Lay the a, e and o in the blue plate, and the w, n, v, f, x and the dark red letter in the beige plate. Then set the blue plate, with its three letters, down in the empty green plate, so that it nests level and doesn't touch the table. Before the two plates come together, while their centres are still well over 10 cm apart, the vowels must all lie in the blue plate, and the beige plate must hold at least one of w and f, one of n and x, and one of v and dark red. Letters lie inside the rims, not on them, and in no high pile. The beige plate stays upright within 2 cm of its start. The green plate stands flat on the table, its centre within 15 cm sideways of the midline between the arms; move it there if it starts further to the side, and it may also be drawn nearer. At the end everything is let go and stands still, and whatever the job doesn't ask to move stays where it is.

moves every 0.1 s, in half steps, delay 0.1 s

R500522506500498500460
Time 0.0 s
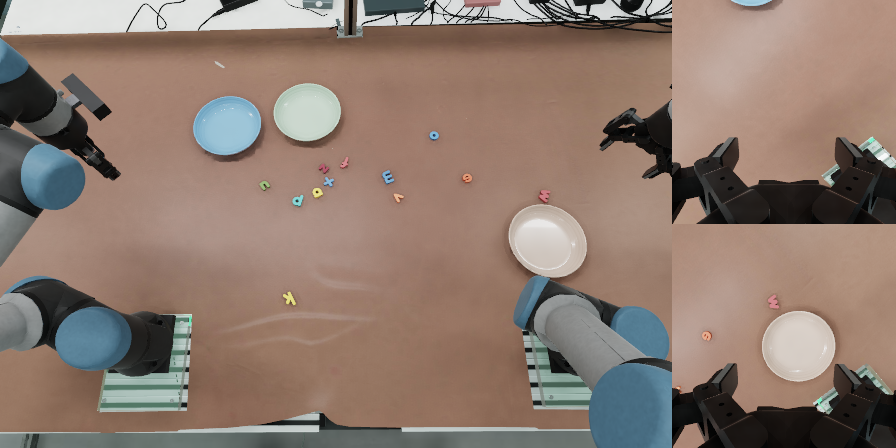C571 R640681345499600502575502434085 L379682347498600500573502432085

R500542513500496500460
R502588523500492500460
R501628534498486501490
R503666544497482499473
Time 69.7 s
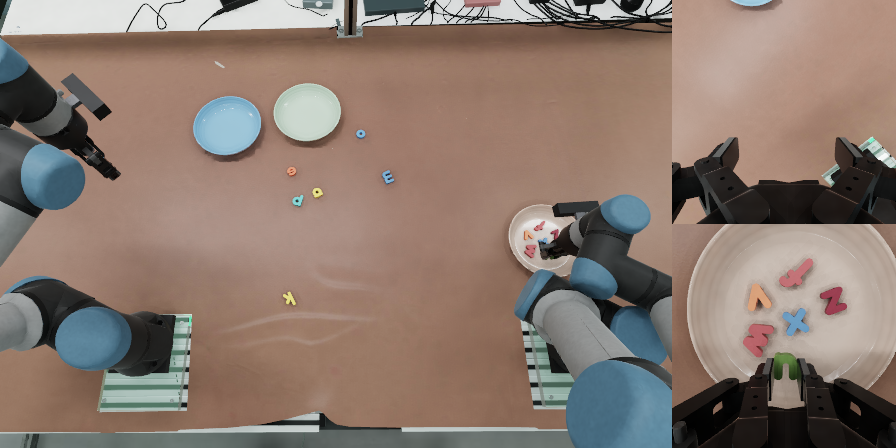C571 R633752316500600500600500505021 L379682347498600500573502432085

hold
hold
hold
hold
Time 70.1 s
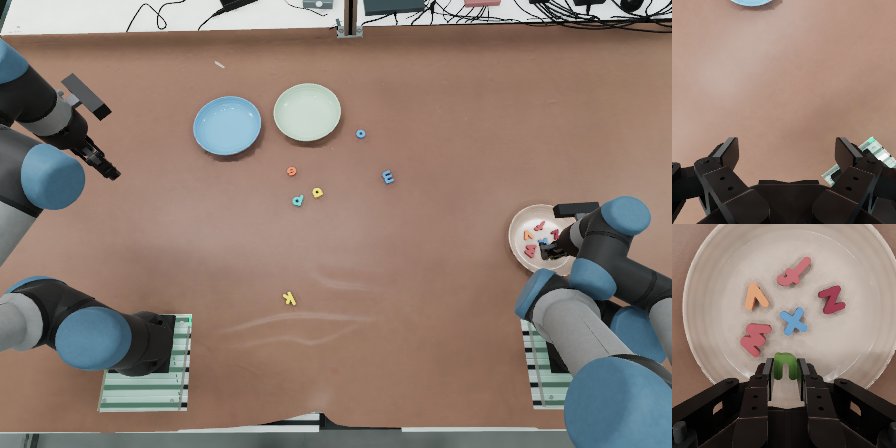C571 R634753316500600500600500505021 L379682347498600500573502432085

hold
R506498504498494501490
R512498509498490501490
R526500519498474501490
R541502526500458500490
R552508535500442500490
R563514540500428500490
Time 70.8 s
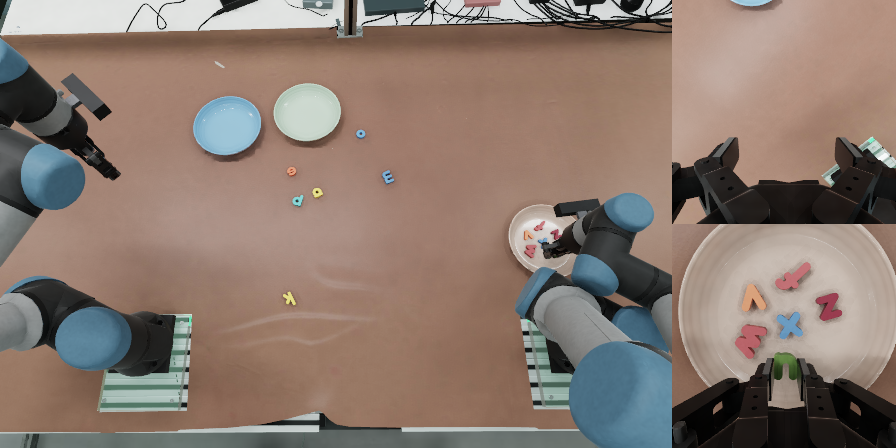C571 R637753318500600500598500518021 L379682347498600500573502432085

R557522537500428500490
R549528532500430500490
R533528522500446500490
R522524515500462500490
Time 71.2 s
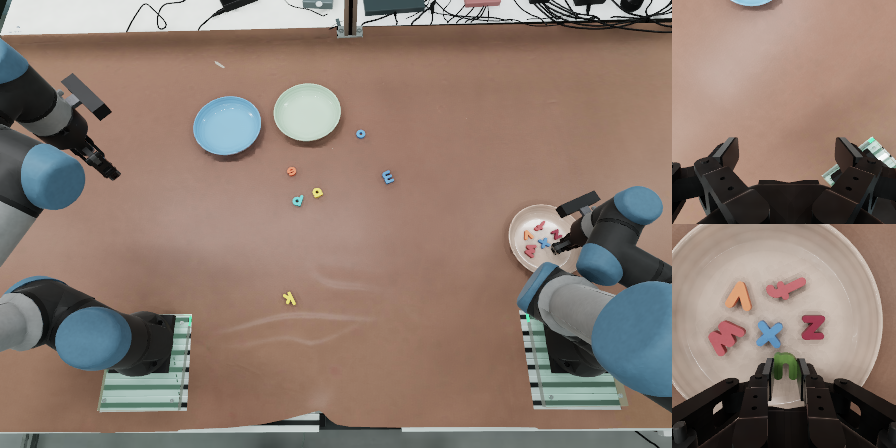C571 R643756322500600500589500546021 L379682347498600500573502432085

R513516508500476500490
R508510504500488500490
R503506501500494500490
hold
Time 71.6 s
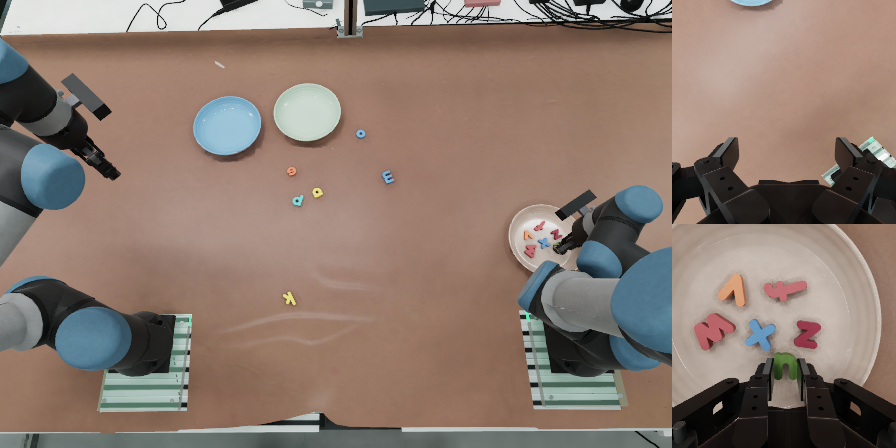C571 R645757323500600500584500554021 L379682347498600500573502432085

hold
hold
hold
R500498500500500500514 L518514509500500500461
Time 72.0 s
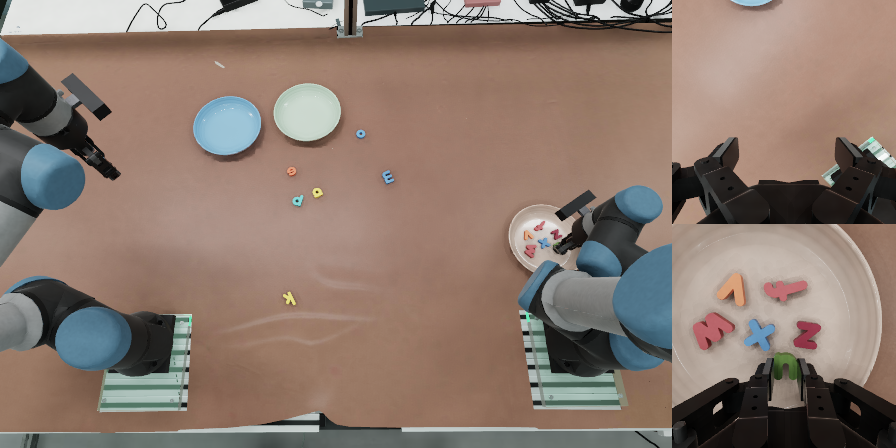C571 R645758323500600500584500554021 L379682347498600500573502432085

R500496500500500500513 L537526515500500500461
R500480500500506500513 L574554531500500500461
R501466502500514500513 L608578543
R500430506500536500508 L640602555500500500471
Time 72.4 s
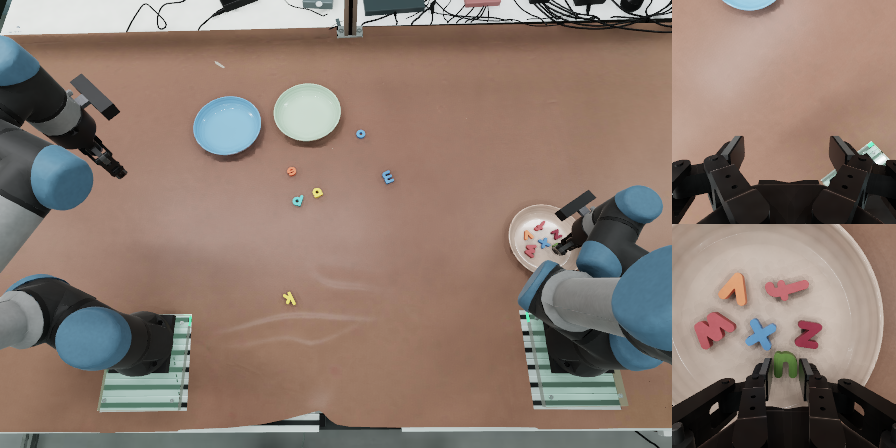C571 R645757323500600499584501554030 L383685348498600500573502432069

R500398511500556500500 L662618564499500498484
R497360522500578500540 L677628570
R494334532500596500540 L684634571
R489318548500608500540 L688638572
